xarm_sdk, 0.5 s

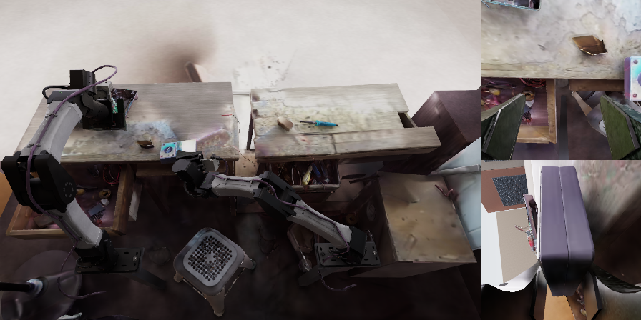R 390 194 39, 93 22 -31, -29 -10 -95, 35. L 424 419 182, 52 2 -85, 3 -100 0, 86. Camera -183 -17 908, 53 -3 -85, -3 -100 1
right.set_servo_cartesian([389.7, 194.0, 39.2, -107.8, -1.6, -76.1])
right.set_gripper_position(341)
left.set_servo_cartesian([424.5, 418.6, 181.6, -179.9, -31.5, 1.6])
left.set_gripper_position(838)

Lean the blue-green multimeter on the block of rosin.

right.set_servo_cartesian([379.1, 191.6, 83.3, -108.4, -3.0, -76.1])
right.set_gripper_position(0)
left.set_servo_cartesian([431.2, 422.3, 188.3, -179.6, -33.8, 0.8])
left.set_gripper_position(849)
